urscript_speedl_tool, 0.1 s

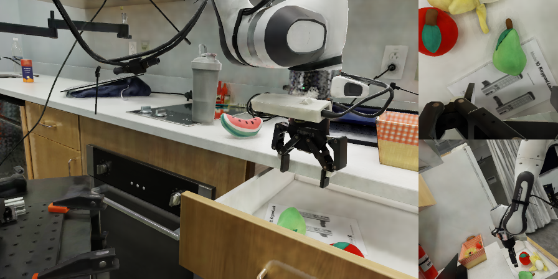R 202 221 542, 6 100 4, -63 0 78, 88. Camera 203, 1 26 96, 100 -6 0

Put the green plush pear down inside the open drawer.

speedl(in_tool([-0.003, -0.003, -0.082, 0.00, 0.00, 0.00]), a=5)
rq_move(0)
